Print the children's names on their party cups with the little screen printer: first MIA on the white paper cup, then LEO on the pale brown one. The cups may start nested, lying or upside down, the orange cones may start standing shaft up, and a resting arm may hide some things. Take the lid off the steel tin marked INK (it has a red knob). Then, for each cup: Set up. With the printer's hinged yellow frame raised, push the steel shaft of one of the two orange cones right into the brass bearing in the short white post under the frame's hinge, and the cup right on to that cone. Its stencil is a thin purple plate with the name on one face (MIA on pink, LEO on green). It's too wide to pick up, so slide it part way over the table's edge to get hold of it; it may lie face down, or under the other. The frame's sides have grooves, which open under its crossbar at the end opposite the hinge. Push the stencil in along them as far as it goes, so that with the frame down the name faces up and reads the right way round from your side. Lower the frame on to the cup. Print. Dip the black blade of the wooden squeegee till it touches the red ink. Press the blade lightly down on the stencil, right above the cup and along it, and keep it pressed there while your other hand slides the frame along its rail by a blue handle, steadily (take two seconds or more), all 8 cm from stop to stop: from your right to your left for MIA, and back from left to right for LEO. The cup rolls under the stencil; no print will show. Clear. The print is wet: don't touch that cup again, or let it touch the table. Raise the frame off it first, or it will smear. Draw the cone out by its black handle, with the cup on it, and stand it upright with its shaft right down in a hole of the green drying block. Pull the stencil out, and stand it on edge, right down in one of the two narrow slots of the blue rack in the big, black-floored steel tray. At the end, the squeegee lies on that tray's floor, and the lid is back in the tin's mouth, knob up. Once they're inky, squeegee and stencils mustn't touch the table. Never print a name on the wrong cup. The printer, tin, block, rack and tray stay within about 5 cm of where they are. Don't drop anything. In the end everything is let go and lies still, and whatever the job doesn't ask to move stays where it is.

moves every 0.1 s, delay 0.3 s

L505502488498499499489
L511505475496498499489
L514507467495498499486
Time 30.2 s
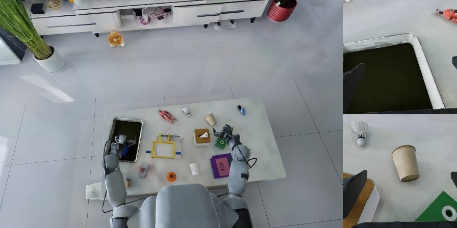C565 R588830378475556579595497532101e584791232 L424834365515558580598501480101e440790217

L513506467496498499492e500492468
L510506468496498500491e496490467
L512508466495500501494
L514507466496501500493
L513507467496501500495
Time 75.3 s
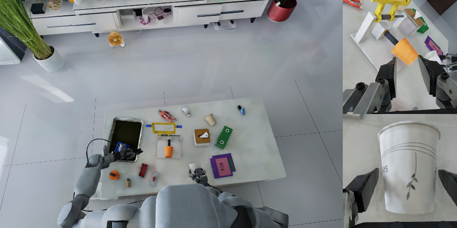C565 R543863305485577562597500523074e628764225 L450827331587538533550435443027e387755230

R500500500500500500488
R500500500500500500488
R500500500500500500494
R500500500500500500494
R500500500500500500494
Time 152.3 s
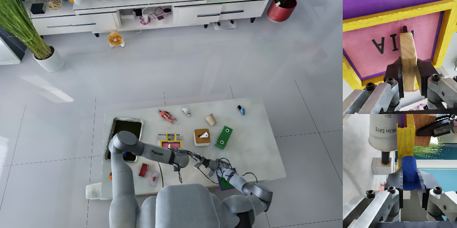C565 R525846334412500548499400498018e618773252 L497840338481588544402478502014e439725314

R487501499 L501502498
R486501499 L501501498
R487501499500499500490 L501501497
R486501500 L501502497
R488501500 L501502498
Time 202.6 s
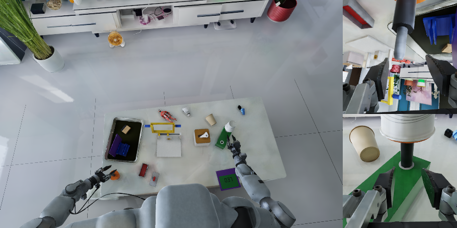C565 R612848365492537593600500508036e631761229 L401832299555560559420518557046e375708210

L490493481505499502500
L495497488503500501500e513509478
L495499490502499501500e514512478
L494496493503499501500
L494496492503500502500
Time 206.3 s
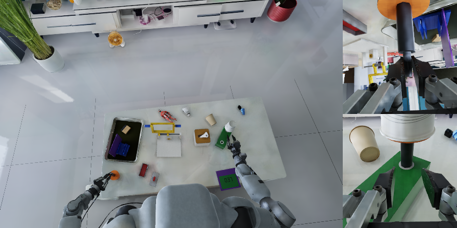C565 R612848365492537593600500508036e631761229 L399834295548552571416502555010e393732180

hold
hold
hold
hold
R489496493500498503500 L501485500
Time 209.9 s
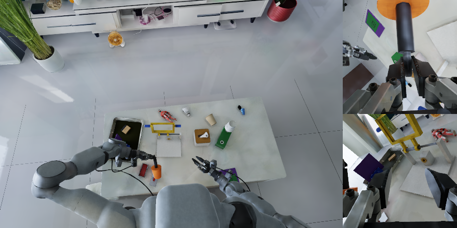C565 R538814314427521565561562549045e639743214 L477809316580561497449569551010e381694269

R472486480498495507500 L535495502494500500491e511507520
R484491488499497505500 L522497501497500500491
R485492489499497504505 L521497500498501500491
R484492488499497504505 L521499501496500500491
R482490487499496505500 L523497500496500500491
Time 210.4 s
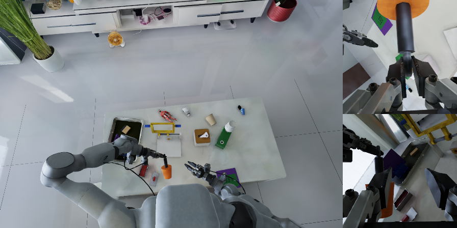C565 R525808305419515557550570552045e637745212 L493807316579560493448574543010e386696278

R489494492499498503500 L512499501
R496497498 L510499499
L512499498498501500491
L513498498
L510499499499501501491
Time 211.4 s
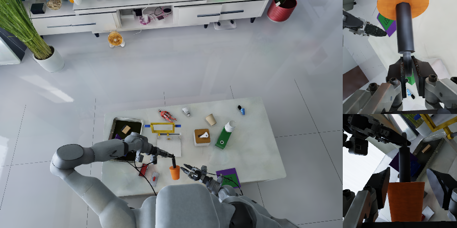C565 R519805301416511553543573552049e636747211 L506806316578561489446575538010e393696287

L502499500
hold
hold
R490501506
R481502510501500500500
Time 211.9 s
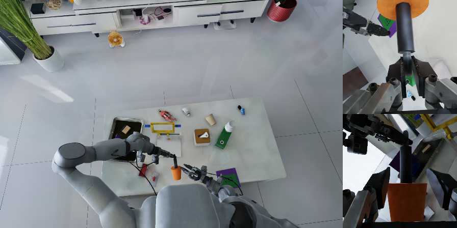C565 R519805301416511553543573552049e636747211 L508806315578562488446575538010e394696288

R483500510
R488503509
R489504508
R490503508
R494502505
R495503504
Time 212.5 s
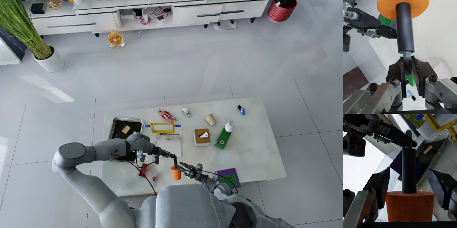C565 R512805304416511553543573553049e632754211 L508805315578562487446576538010e394696289

R495503504
R494503505
R494503505
R494503505
R497502504
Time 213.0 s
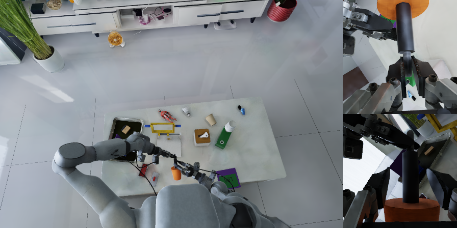C565 R508806307416510554543573553049e629758212 L508805315578561487446576538010e394696289

R500502502501500499460
R501502501501500499460
R501502501500500500461
R500501500500500500480
R500500500500500500481
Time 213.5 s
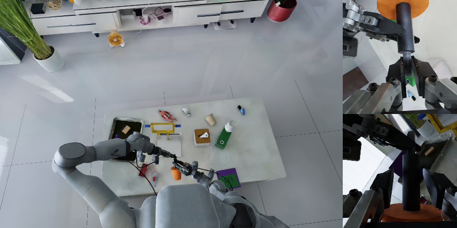C565 R506806308416511554543573553030e628760213 L508805315578561487446576537010e394696289

R500500500500500500481
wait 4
L500500501500500500518
L500500501500500500518
L500500500500500500516
L500500499500500500505
hold
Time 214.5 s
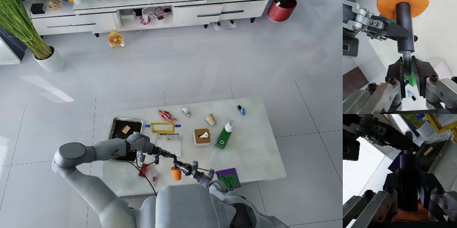C565 R506807308416511554543573553021e627760213 L508805315578561487446576537017e394696288

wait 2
L489491500
L478482501
R497512508496501498490 L471477505
R495523516492502496490 L472477504
R494526523490503495490 L470480502
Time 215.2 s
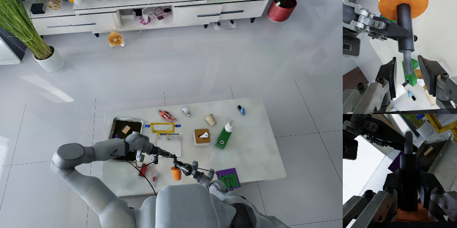C565 R506807308416511554543573553021e627761213 L506803315578561487446576537027e392694286

R494526523490503495490 L468483500e490483477
R493526523490503496490 L467486498e492483478
R493527522490503496490 L465488498
R494527523490503495490 L465488499
R494527523491503495490 L466487500
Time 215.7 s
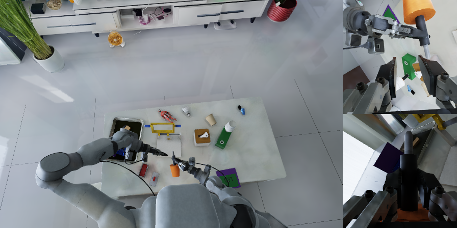C565 R503818316419525554550577540021e623767216 L491793316578561487447576538027e385688274

R494527523491503495490e477520511 L466486500e496484480
R493528522490503495490e476520511 L465486500e499481483
R494526524490503496490 L464488499
R495526525490503496490 L464488499
R495527524490503495490 L479492500e502487493
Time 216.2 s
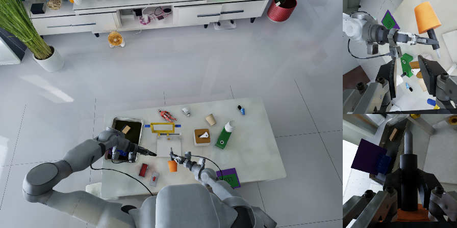C565 R500832326425541551559578523021e614776223 L475787315578561487447576538027e381683263

R494527523490503495490 L492497502e509481506
R496516515495502497490 L498500499
R497515513495502497490 L498501499
R497519512494502497490 Le511484511
R495515515494502498490e492504523 Le514479515
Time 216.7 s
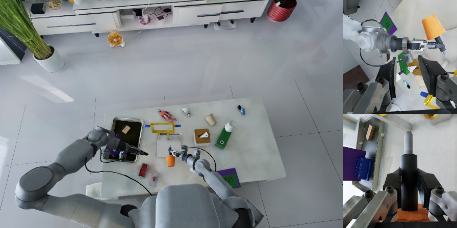C565 R497845337431555546565576507021e603784232 L464783315578561488446576538027e382676259

R499510509496501498490e501500520 L497501498
R500509508498500497490 L498501498
R499510507497501498490 Le510488510
R498509507496501499490 Le513485513
R498507506497501499490e501499515 L498501498
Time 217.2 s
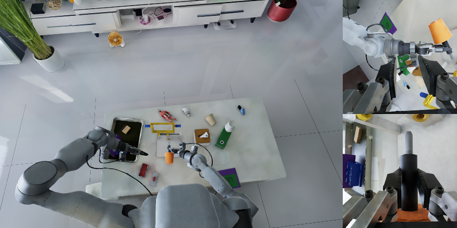C565 R495851342434562543568573499020e599786239 L464783315578562488446576538027e386671263

R500507507498501498490e503498516
R500507505498500498490
R500507505 Le509491508
R499506505498501499490 Le510490509
R499504503
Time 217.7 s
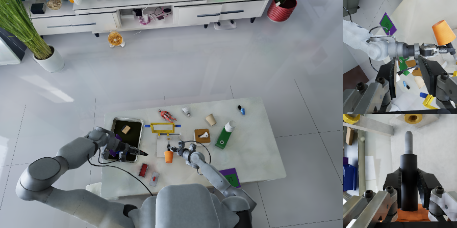C565 R494855345436565541570572495020e598786245 L464783315578561488446576537027e389667266

R499501502e503498507
Re505497506
R502501501
hold
hold
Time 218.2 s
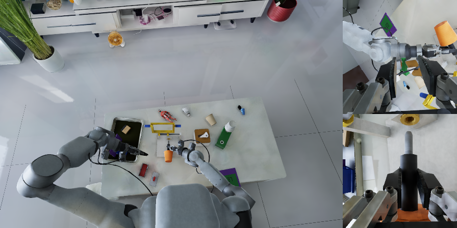C565 R494857346437567540570571493020e597786247 L464783315578561487446576537027e391665268

R502498506499501500490
R503497511
R502496511
R500499508
R499502506e503496513
R500502506e505495514
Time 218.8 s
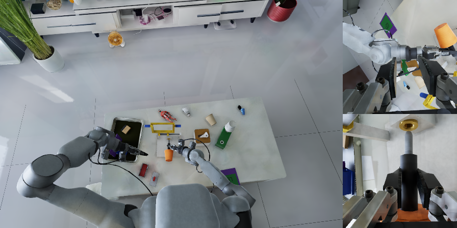C565 R495856348437567540570571492020e598786249 L464783315578561487446576537027e391665268

R501502506
R500502507
R500501508
R500501509
R500500506e501498509
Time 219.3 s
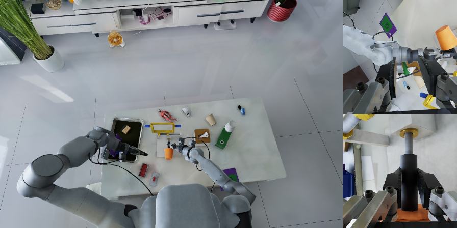C565 R495857351437567540570571492020e599785253 L464783315578561487446576537027e391665268

R500500504e502497507
hold
hold
hold
hold
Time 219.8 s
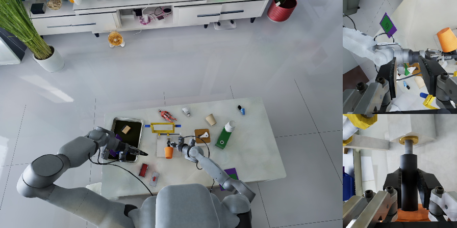C565 R494857353437567540570571492021e599784256 L464783315578561487446576537027e391665268

R500500505
R500501507
R500501509
R499501508
R499502508
R499502508
R499501506e501497509
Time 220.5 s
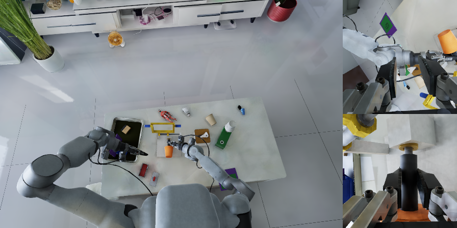C565 R494858355437567540570571492021e598784257 L464783315578561487446576537027e391665268

R500501503e503497507
hold
hold
hold
hold
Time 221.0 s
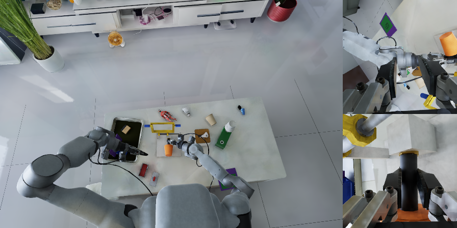C565 R494858357437567540570571492021e598784260 L464783315578561487446576537027e391665268

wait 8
R501501501500501499518
R501501501500501499518
R501500501500501500516
R499499499500500500505
hold
R499500498
R499500498
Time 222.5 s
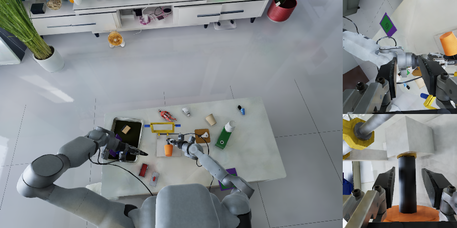C565 R495858358438567541570571491037e599783260 L464783315578561487446576537027e391665268

R507491493
R516482488
R522477487
R520475487
R521477495501496498508
R524479503501493496508
R526480515502493493511
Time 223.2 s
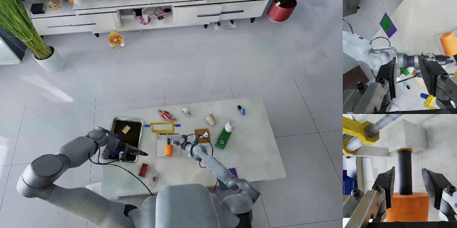C565 R501852354438568540571570491037e605781257 L464783315578561487446576537027e391665268

R525481520503493492507e520477527
R522482522504493492508e519474531
R524485523504492491506
R522487522503492491507
R525489525503494490505
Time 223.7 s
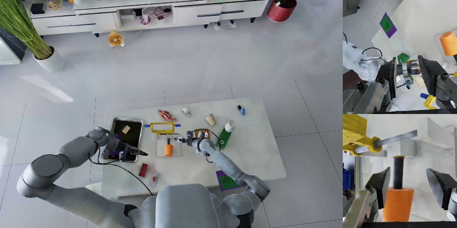C565 R513842358441573535578563500050e615773262 L464783315578561487446576537027e391665268

R527491526504495489506e510473529
R526492525503494489500e511470530
R528494524503494489505
R527494524503495489500
R529498523502495488505e504474524
